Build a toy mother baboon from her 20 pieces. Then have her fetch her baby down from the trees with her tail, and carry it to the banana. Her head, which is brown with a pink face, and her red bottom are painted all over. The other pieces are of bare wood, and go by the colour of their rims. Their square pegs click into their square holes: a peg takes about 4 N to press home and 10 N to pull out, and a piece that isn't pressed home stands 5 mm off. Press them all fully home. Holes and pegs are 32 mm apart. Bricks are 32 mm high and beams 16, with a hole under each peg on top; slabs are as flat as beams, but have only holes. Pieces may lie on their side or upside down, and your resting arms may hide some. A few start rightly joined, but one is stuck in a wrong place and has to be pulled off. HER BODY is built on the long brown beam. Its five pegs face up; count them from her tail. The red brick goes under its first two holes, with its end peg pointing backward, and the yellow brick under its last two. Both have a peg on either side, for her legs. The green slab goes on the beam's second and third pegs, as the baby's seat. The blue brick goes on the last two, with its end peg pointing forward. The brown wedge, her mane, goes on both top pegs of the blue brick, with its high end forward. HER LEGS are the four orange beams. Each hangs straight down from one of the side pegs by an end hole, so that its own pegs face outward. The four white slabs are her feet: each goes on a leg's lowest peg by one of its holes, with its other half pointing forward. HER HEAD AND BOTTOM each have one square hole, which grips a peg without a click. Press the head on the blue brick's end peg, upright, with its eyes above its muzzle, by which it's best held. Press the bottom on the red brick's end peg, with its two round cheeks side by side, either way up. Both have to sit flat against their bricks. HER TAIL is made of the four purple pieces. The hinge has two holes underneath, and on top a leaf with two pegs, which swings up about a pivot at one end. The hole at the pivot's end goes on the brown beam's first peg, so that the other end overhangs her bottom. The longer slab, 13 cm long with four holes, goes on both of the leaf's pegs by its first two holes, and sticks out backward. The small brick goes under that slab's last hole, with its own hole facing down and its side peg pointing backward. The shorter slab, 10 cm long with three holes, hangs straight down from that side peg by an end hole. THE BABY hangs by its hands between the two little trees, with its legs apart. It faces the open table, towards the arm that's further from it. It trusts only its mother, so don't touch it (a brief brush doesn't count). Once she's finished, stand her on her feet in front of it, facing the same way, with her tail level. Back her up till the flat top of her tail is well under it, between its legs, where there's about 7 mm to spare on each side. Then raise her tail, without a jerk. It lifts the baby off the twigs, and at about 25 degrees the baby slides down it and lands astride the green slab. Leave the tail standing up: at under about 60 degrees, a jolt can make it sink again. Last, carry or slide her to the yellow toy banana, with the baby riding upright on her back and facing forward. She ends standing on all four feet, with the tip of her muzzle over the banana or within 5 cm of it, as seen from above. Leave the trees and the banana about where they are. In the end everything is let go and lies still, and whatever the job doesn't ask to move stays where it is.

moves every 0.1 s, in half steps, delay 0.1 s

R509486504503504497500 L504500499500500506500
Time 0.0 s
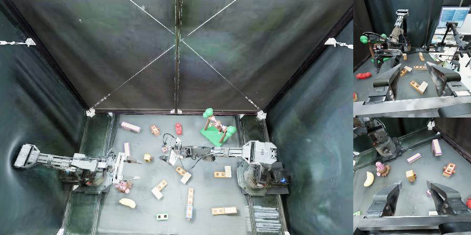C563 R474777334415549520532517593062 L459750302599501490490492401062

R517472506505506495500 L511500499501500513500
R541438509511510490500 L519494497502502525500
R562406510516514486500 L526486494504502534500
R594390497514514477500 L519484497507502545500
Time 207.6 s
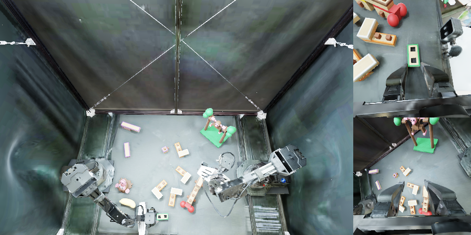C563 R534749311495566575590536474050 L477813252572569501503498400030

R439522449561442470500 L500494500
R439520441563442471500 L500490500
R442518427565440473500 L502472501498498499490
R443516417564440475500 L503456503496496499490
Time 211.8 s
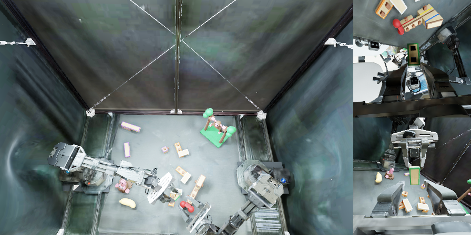C563 R502760273425488565565467568050 L503756273567571480561462569030

R475500526
R483502516
R492504506
R497504503
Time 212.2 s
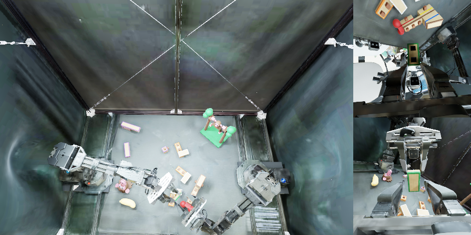C563 R499760275425487565565466568050 L503756273567571480561462569030

R498504501
hold
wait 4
R500502500501500498460
R500502500501500498460
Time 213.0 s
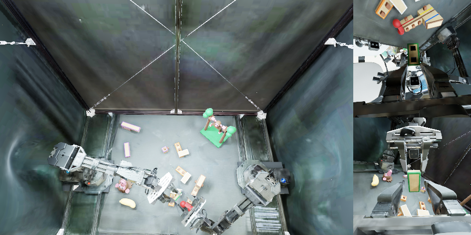C563 R499760275425487564565466569037 L503756273567571480561462569030

R500500500501500498463
R500502500501500498470
R500502500501500498470
R500500500500500500470
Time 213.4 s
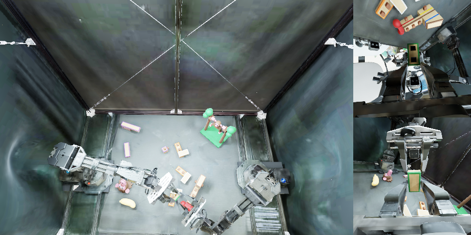C563 R499760275425487564564466569031 L503756273567571480561462569030

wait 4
L500500500500500500517
L501500498500500500517
L500500500500500500514
hold
hold
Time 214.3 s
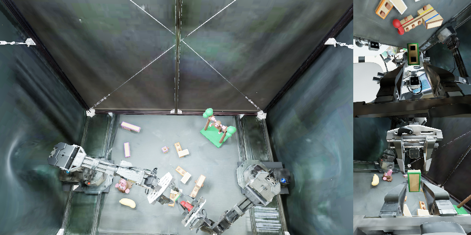C563 R499760275425487564564466569031 L503756273567571480561462569045

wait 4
L498498501
L493494502
L481482508
L473474509
L457480514510506503500
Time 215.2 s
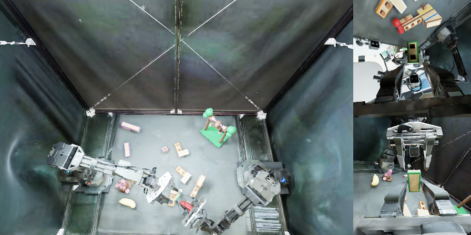C563 R499760275425487564564466569031 L501752274568571480561461569045

L448492517518512503500
R512496511492504500490 L440524517536524503500
R521492522485508500490 L436550516550534505500
R549484544467518500490 L434574516565546504500
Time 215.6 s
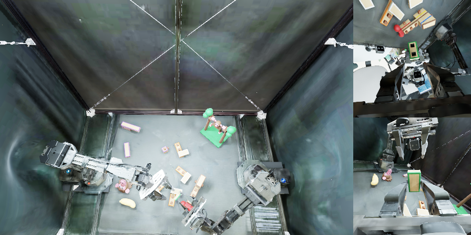C563 R500760277426490566566467568031 L492751277567573485568449553045

R571480562452526500490 L435584518573552505500
R599486571436534500490 L437586521577554506500
R620494572426538497490 L438586523577556508500
R633510559421538494490 L449580530577558508500
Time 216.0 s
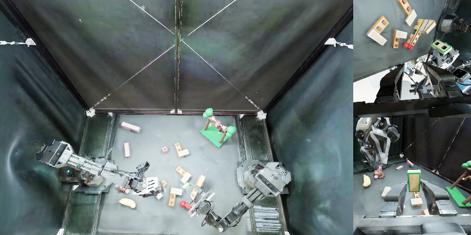C563 R516757290441516579579489561031 L482763279563577497577437502045

R637522546419538493490 L458578535577558508500
R620540523421540492490 L485576535576558509500
R604550506424542489490 L505578534576558511500
R565556490429546488490 L533590533576558516500
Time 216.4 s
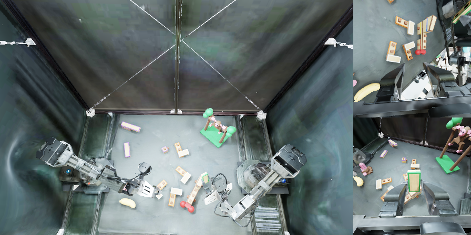C563 R538761297462556574592511539031 L479773284563577509569449449045

R537558479431552486490 L549598533578558518500
R497550462432556491490 L551594528570552518500
R475544454432558493490 L550580521560548516500
R453538451433560495490 L539560516544536514500
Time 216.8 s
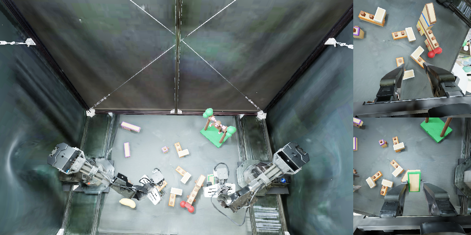C563 R542771294489584553599512500031 L487787288562576521549484414045

R441530448435560497490 L527546515532524510500
R432522451438558500490 L515528514517512506500
R425518454441554503490 L505518512509504504500
R433524464451544504490 L501514511505500503500
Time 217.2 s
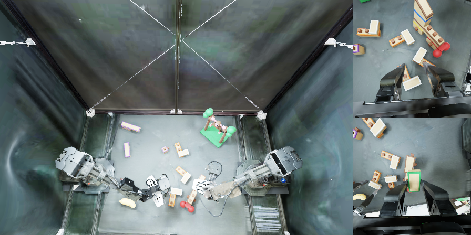C563 R532775287503598519592504462031 L490792288562575523540496408045

R443528473464534505490 L500512508
R463534482479520503490 L500512508
R476536488487510501490 L500512508
R488530491494504500490 L498510508
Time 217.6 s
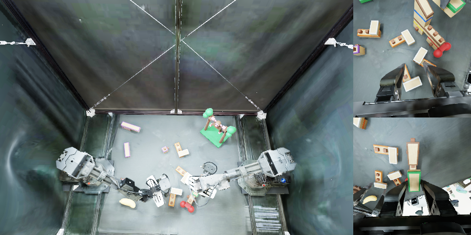C563 R525781285502600503586499448031 L490793289561575524540497408045

R496526493 L500504506
R497518495 L499502504
R499514496
R499512496
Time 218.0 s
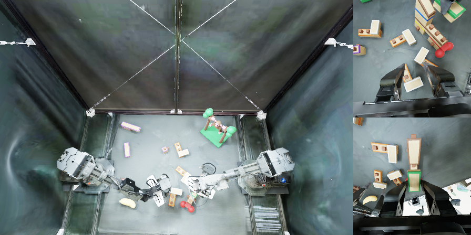C563 R525782285502600502585500448031 L490793290561575525540498408045

R499510496
R499510496
R499512496
R499508496
R499504498
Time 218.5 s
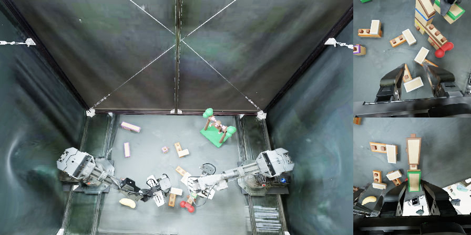C563 R525783284503600502585499448031 L490793290561576525540498408045

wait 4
R498502499
R496506499500502500490
R497508497
R498508499
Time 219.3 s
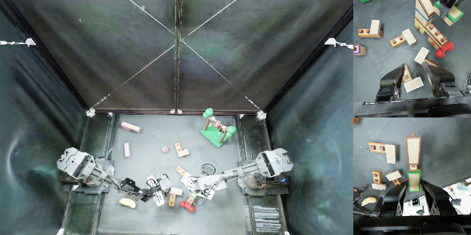C563 R524784284503600501585498447031 L490793290561576525540498408045

R500508500
R502510501
R502510501
R502510501
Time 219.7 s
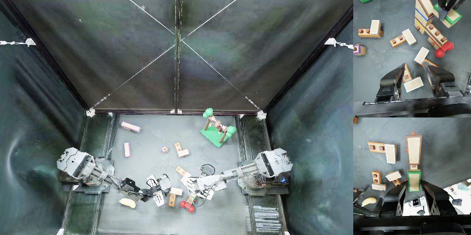C563 R524785284503600501585498447031 L490793290561576525540498408045

R501510502
R502510501
R504510501
R504510501
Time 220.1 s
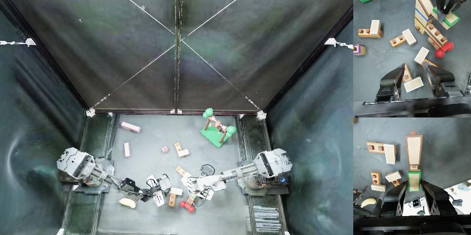C563 R524787284503600501585498447031 L490793290561576525540498408045

R502512501
R501512502
R501510502
R503510503
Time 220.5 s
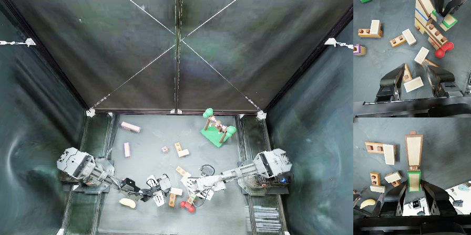C563 R524788284503600501584498447031 L490793290561576525540498408045

R503510503
R501510502
R501510502
R503510503
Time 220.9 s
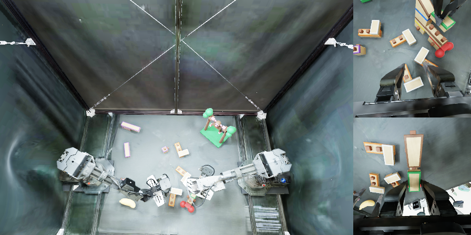C563 R524790284503600501584498447031 L490793290561576525540498408045

R503510503
R503512503
R501510504
R501510504
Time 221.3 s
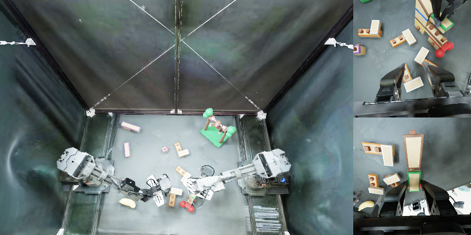C563 R525791284503600501584498446031 L490793290561576525540498408045

R503510503
R503510503
R501510502
R501510502
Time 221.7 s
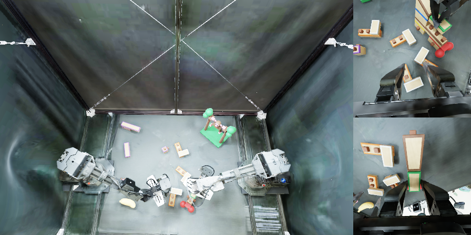C563 R525793284503600501584498446031 L490793290561576525540498408045

R501510502
R503510503
R503510503
R503510503
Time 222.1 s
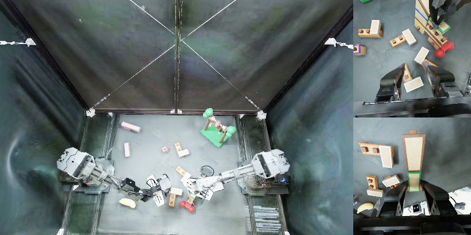C563 R525794284503600501584498446031 L490793290561576525540498408045

R503512503
R503512503
R501510504
R501508504
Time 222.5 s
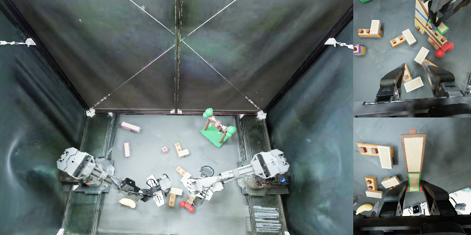C563 R525796284503600501584498446031 L490793290561576525540498408045

R501508502
R501506502
R503506503
R503504503
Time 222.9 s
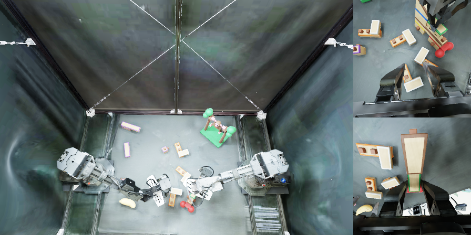C563 R525797285503600501584498446031 L490793290561576525540498408045

R503504503
R503504503
R501504502
R501504502
R501504502
R501504502
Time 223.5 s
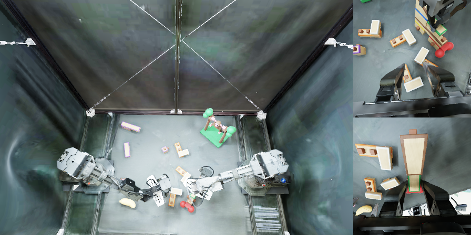C563 R525798285503600501584498446031 L490793290561576525540498408045

hold
hold
R502504501
R502506501
R500504500
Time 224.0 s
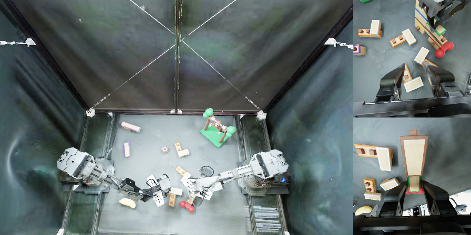C563 R525798285503600501584498446031 L490793290561576525540498408045

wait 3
R501502498
R500504500
R504510501501500498490
R506514502501500496490
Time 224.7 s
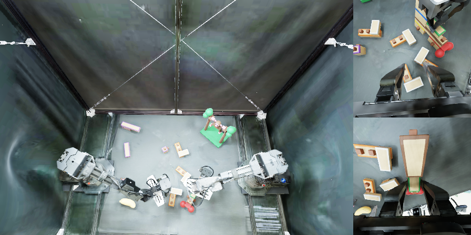C563 R525799285503600501584498446031 L490793290561576525540498408045

R508514502
R512518501502500494490
R510518501502500494490
R510520501502500494490
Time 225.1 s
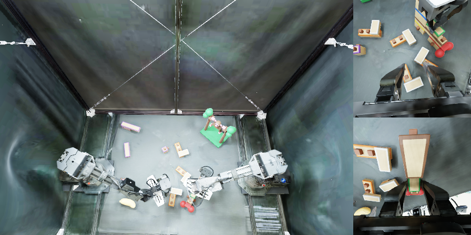C563 R525800285503600501584498447031 L490793290561576525540498408045

R510520501502500494490
R510520501
R510520501502500494490
R510518503
R510518503
R510518501
R506512502501500496490
R502504501501500498490
R500502500
R502506501
R502506501
R502506501
R502506501
R502506501
R502506501
R502506501
R502506501
R502506501500500500516 L502500515503500503506
R502506501500500500516 L502500532507500506506
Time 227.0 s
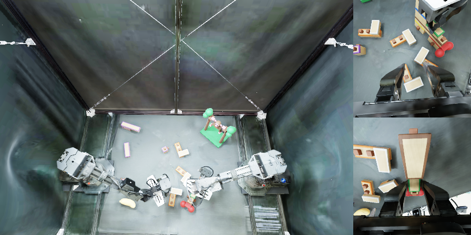C563 R525801285504600502584498447032 L490793290560576525540499408048

R502504501500500500514 L500500570513500514500
L499498599517498521500
R498494499 L493494630520496528500
R498488499 L487490645519498532500
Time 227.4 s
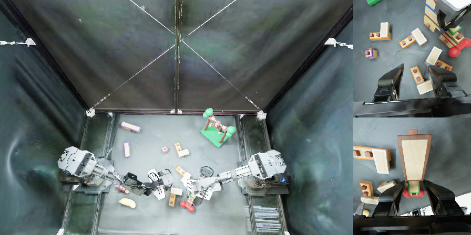C563 R526802285504600502584497447046 L488794308548581534535518408051

R496470499 L473494652515500537500
R494452500 L465492652511500538500
R486416507503496505500 L452492645504504540500
R480390513506494508500 L445492641500506541500
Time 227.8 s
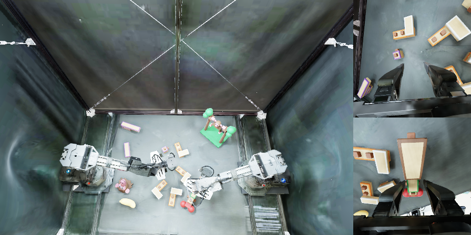C563 R526795286506600504585496448046 L479795335526588539523534409051

R478366527510492509500 L434490634492510539500
R480354538514492510500 L428490626488512538500
R481378557522488512500 L420488618481516532500
R481406572528486513500 L418488609476518529500
